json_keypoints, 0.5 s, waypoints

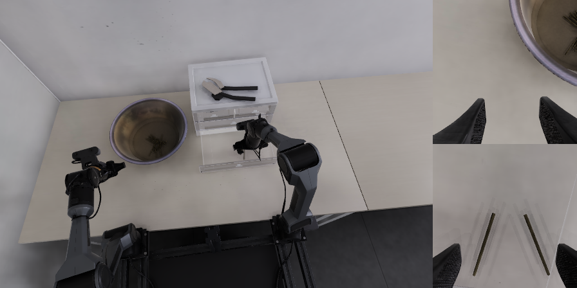R 334 -203 40, 8 1 -100, 17 -98 0, 84. L 227 353 199, 49 15 -86, 26 -96 -2, 46. Camera -115 -32 988, 46 -2 -89, -9 -100 -2
{"right": {"points": [324.3, -204.4, 159.2, 325.4, -151.7, 39.5, 343.4, -253.8, 39.7]}, "left": {"points": [167.9, 335.4, 302.2, 235.3, 321.8, 198.5, 218.1, 385.0, 199.8]}}

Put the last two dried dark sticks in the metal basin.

{"right": {"points": [327.1, -207.3, 145.7, 328.6, -154.5, 26.1, 345.9, -257.0, 26.2]}, "left": {"points": [167.9, 335.4, 302.2, 235.4, 321.4, 198.5, 218.0, 385.4, 199.7]}}
